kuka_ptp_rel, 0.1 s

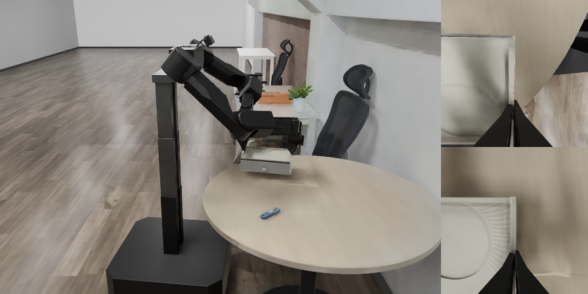R joints -50 10 55 -51 -34 51 57, 620 -15 120, 5 35 -94, 99 -13 0, 2. L joints 55 -20 -102 103 49 -6 -75, 380 14 114, 1 -1 -100, -99 14 -1, 2. Torso joints 29. Base. Camera 488 -1817 799, -11 93 -34, 99 12 0

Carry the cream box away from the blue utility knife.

R: PTP_REL {A1 -0.90, A2 -1.93, A3 1.11, A4 2.09, A5 1.01, A6 0.99, A7 -1.18}
R: GRIP(0.0)
L: PTP_REL {A1 -0.54, A2 -0.79, A3 0.31, A4 0.50, A5 -0.02, A6 1.11, A7 -0.22}
L: GRIP(0.0)
